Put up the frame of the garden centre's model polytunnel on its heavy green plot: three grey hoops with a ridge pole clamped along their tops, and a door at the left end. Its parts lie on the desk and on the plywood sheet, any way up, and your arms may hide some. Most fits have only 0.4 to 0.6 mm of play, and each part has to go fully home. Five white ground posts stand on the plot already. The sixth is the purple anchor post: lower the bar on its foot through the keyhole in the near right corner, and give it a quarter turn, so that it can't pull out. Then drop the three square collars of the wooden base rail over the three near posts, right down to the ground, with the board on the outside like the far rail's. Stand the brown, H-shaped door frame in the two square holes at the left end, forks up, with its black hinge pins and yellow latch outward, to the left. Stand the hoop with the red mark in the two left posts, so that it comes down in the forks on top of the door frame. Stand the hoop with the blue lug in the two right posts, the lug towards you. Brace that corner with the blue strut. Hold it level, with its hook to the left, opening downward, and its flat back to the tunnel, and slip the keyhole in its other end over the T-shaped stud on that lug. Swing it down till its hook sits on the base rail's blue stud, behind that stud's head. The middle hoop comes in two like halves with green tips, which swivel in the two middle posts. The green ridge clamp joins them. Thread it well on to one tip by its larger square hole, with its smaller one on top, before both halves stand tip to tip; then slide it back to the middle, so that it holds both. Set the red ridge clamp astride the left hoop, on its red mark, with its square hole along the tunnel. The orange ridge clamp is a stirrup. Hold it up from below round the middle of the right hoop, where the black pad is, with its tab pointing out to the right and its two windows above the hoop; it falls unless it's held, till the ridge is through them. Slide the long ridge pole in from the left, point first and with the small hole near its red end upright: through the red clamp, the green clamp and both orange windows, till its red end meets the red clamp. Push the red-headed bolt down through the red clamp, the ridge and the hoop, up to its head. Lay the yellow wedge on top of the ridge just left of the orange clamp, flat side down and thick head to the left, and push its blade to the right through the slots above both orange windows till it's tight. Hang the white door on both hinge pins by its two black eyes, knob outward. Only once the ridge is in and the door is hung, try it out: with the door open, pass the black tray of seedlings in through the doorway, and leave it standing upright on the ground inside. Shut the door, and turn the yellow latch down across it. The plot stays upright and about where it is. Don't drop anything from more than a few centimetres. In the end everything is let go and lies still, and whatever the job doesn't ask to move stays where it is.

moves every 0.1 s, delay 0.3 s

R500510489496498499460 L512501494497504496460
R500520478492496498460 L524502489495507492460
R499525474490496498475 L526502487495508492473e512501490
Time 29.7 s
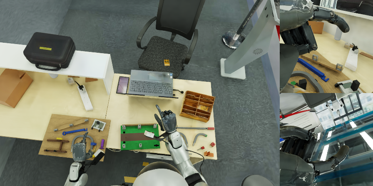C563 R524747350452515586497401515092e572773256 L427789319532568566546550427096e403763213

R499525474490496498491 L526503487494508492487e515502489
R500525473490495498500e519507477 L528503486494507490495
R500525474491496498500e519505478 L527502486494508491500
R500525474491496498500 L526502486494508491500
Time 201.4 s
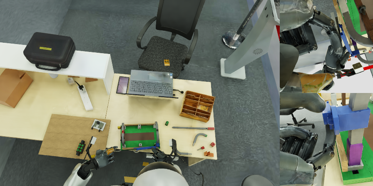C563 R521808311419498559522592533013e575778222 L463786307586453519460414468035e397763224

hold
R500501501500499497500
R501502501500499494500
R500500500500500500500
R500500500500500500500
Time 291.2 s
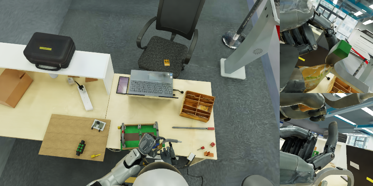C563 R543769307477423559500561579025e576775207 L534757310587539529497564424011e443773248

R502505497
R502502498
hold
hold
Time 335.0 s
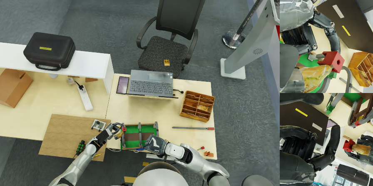C563 R510765302462591518413458527035e599765266 L477769330599509491492490401017e401765252

L498517502497497499490
L499513501498498499490
L499511500498498499490
L500510500
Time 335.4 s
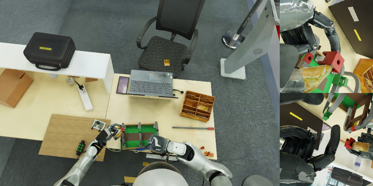C563 R512768302461591513412459525035e602764266 L474776332600505499499484401017e404767250

L500508500499499499490
L500506500
L501506500499499499490
L501506500
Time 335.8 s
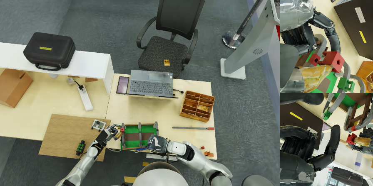C563 R512768302461591513412459525035e602764266 L473780332600504501502481402017e405768249

L500506499
L500504499499500499490
L501502499
L502501499
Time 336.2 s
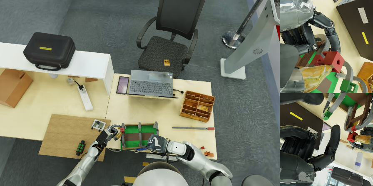C563 R512768302461591514412459525035e602764266 L473782333600504503503481402017e407768249

L501501499
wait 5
L502502498501501499490
L503504498501502498490
L502503500
hold
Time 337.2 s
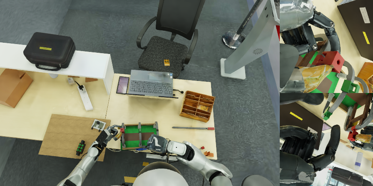C563 R512768302461591513412459525035e602764266 L473783332600503503503480402017e407768249

hold
hold
L501501500
L501504500
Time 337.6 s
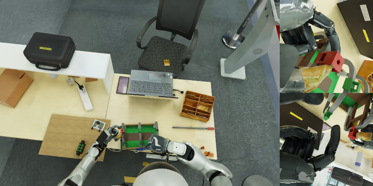C563 R512768302461591513412459525035e602764266 L473785332600501501501480402017e408769250

L500504500
L500506500
L500500500500500500490
hold
hold
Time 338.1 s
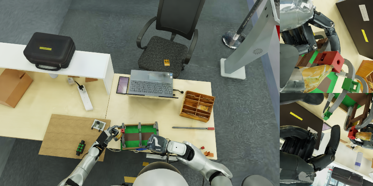C563 R512768302461591513412459525036e602764266 L473785332600500501501482402017e408769250

hold
hold
hold
hold
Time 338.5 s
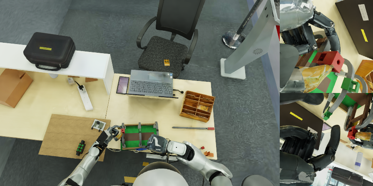C563 R512768302461591513412459525036e602764266 L474785332600500501501481402017e408769250

hold
L499498500
L500496500
L500497500
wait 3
L499500501
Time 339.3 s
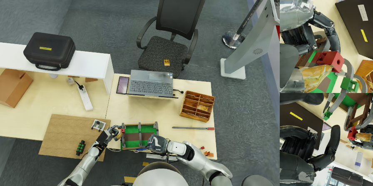C563 R512768302461591513412459525036e602764266 L474784332600500501501481402017e408769250

L498500501501500500490
hold
hold
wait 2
L501502500
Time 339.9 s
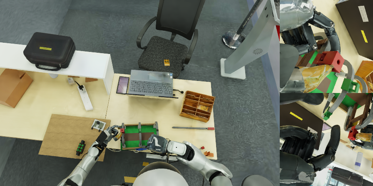C563 R512768302461591513412459525036e602764266 L473784332600500501501482402017e408769250

L501504500
L501505499
L502505499
L502507499
L500500500500500500490
hold
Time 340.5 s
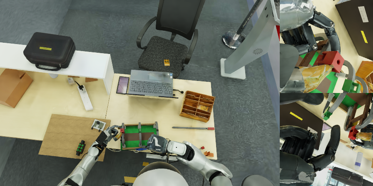C563 R512768302461591513412459525036e602764266 L473785332600500501501483401017e408769250

hold
hold
hold
hold
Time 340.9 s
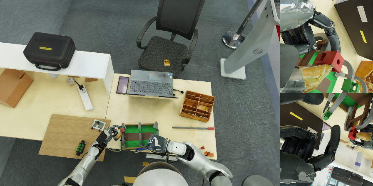C563 R512768302461591513412459525036e602764266 L473785332600500501501483401017e408769251

hold
L500498500
L500496500
L500497500
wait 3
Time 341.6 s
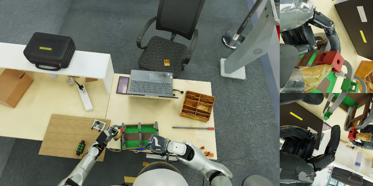C563 R512768302461591513412459525036e602764266 L473784332600500501501483401017e408769250

L502500500
L503500499501500501490
L503500499
L503500499
L502500499
hold
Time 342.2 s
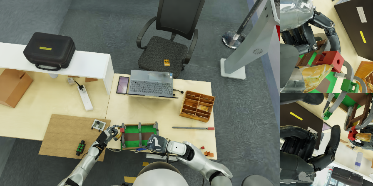C563 R512768302461591513412459525036e602764266 L473784332600501501502484401017e408769250

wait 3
L501503499
L501505500
L501505500
L501505500
L500500500
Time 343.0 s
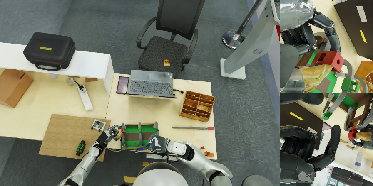C563 R512768302461591513412459525036e602764266 L474784332600501501501484401017e408769250

L500500500500500500490
hold
hold
hold
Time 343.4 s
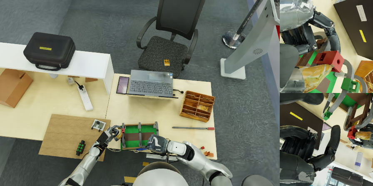C563 R512768302461591513412459525036e602764266 L474785332600500501501484401017e409769251

hold
L500498500
L500495500
L499496500
L498499501
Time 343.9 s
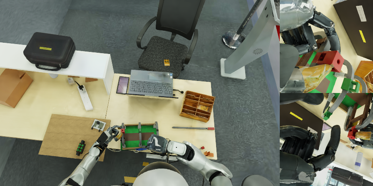C563 R512768302461591513412459525036e602764266 L474785332600500501501485401017e409769250

hold
hold
hold
hold
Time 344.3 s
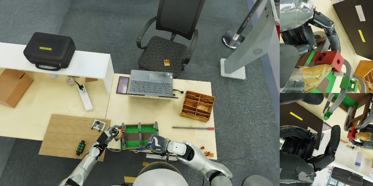C563 R512768302461591513412459525036e602764266 L474784332600500501501485401017e409769250

L497499501
L496500500500500501490
L497500500
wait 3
L501502499
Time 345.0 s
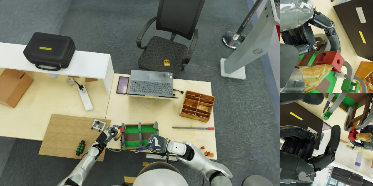C563 R512768302461591513412459525036e602764266 L473784332600501501501485401017e408769250

L501505499
L501505499
L502505499
L502507500
L500500500500500500490
L500500500
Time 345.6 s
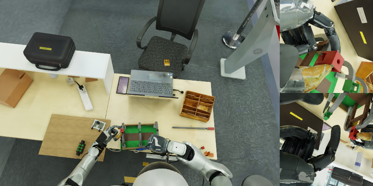C563 R512768302461591513412459525036e602764266 L472785332600500502502485401017e408769250

hold
hold
hold
hold
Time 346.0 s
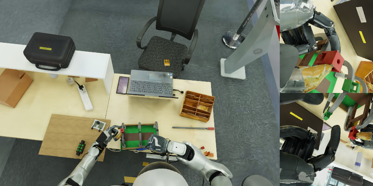C563 R512768302461591513412459525036e602764266 L473785332600500501501485401017e409769251

L500498500
L500496500
L500496500
hold
hold
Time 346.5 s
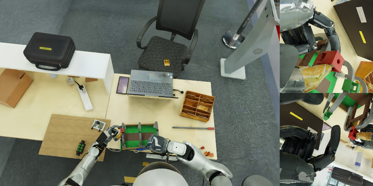C563 R512768302461591513412459525036e602764266 L473784332600500501501485401017e408769251

hold
L500500499
L501501498501500500490
L501501499
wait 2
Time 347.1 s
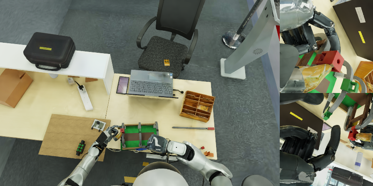C563 R512768302461591513412459525036e602764266 L473784332600500501501486401016e408769250

L502500499
L502500499
hold
L501502500
L501504500
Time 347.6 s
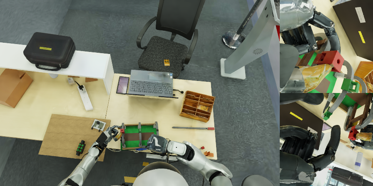C563 R512768302461591513412459525036e602764266 L473784332600500501501486401016e408769250

L501504500
L501505500
L501507500
L500500500500500500490
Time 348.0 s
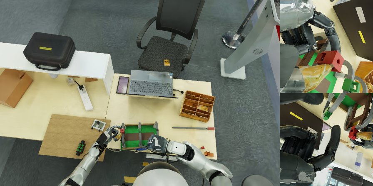C563 R512768302461591513412459525036e602764266 L473785332600500502502486401016e409769250

hold
hold
hold
hold
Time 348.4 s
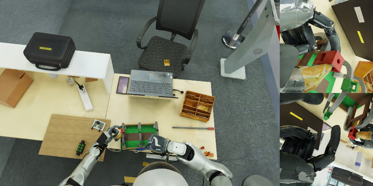C563 R512768302461591513412459525036e602764266 L474785332600499501501487401016e409769251

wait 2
L500498500
L500496500
L500496500
hold
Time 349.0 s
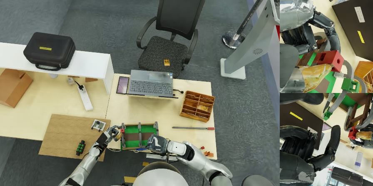C563 R512768302461591513412459525036e602764266 L473785332600499501501487401016e409769251

hold
hold
L500500502
L499500503501500501490
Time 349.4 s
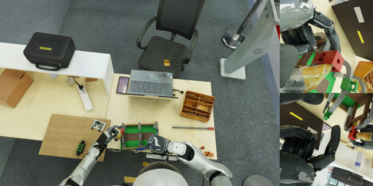C563 R512768302461591513412459525036e602764266 L473784332600500501501487401016e409769250

L500499503
L501499502
L501499501
hold
hold
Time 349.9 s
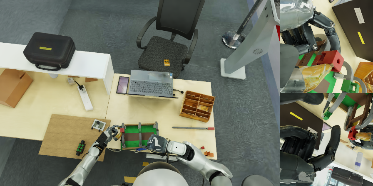C563 R512768302461591513412459525036e602764266 L473784332600500502502487401016e409769251

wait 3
L501502499
L501504499
L501505500
L501505500
L500507499
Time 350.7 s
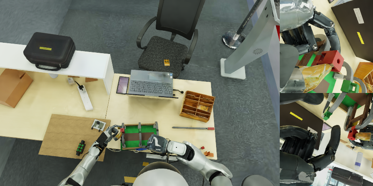C563 R512768302461591513412459525036e602764266 L473784332600501502502488401016e409769251

L500500500500500500490
hold
hold
L499502500
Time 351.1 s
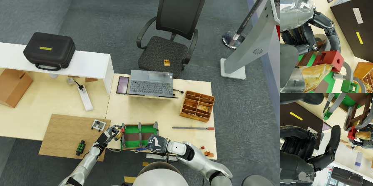C563 R512768302461591513412459525036e602764266 L473785333600499501501489401016e410769252

L499502500
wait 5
R506485505501502508509 L500485500502501503490
R511470509502503515509 L501470500503502507490
R514466510502504517506 L501463500506503512490
R513466509502504518500 L502466499507505516490
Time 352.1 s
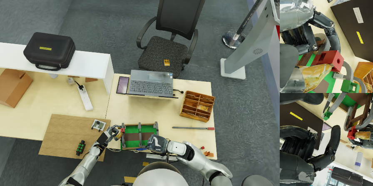C563 R512766303459590514413457525038e602764266 L474784333600501501501489401016e409769252

R503480510502503516500 L509467497507507516490
R494493511502503513500 L516468494506508515490
R494500507500502506500 L511480495504505508490
R498501501 L515487491500506498490
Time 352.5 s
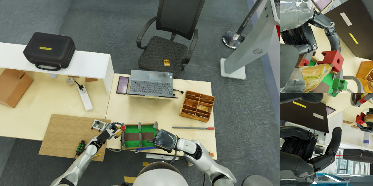C563 R516753307439577520428436527042e606765262 L475771332598519496497495400016e402765252

L525490484496508492490
L527489484496508491490
L526490484495507488490
L527490482494507484490
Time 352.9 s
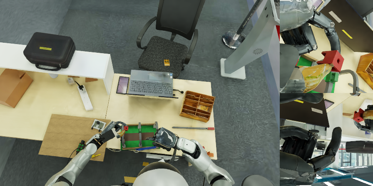C563 R515752309433571522434430528042e604767260 L482764329596526488489497401016e400763256

L525492481493507482490
L522493483492507482490
L520493485492506482490
L519493486493505482490e527511490
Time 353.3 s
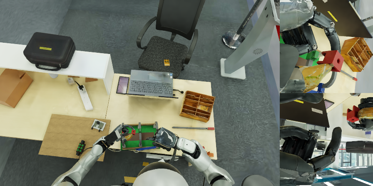C563 R515752309433571522434430528042e604767260 L492760322597506477478493403016e406767255

L512496491496503489490e518507492
L509497493495502488490
L509496492493503484490
L509498493495503489490
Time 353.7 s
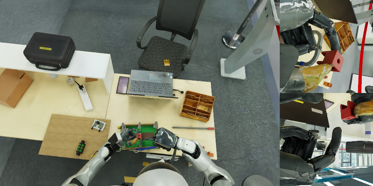C563 R515752309433571521434430528042e604767260 L499758317594482470468490406016e415771252

L508498495495502489490
L507498495493502485490
L507499494495502489490
L506499495495501490490
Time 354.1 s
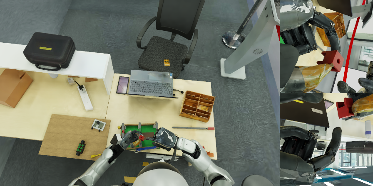C563 R515752309433571522434430528042e604767260 L502757314588464470464489407016e421772250

L505499496494501487490e522504489
L505500495494502488490e524503488
L505499496494501488490
L505499496494501487490
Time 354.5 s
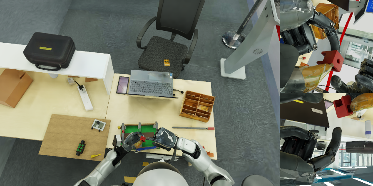C563 R515752309433571522434430528042e604767260 L504757313580447472461488409016e427773248

L506499496495501488490
L504499497497501493490
L502498499499501497490e508500496
Le506500496
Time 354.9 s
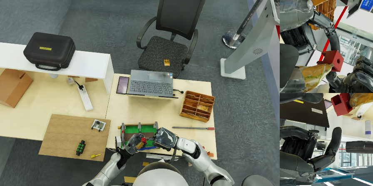C563 R515752309433571522434430528042e604767260 L505758311570433476457488410016e434774245

hold
hold
hold
hold
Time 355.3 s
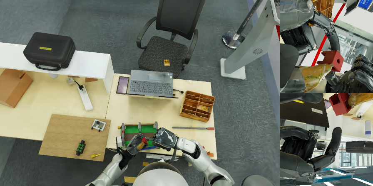C563 R515752309433571522434430528042e604767260 L506758311567429476456488411016e437774244

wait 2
R495506502
R491510503
R490511502
R494506501
R496505501
R495506501
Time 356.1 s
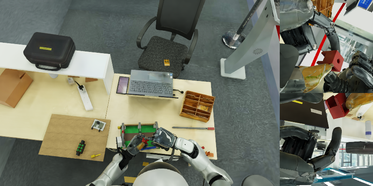C563 R513754310434571522434430528042e602767260 L506757311566429476456488411016e437774244

R495506501
R495505501
R495505501
R495506501
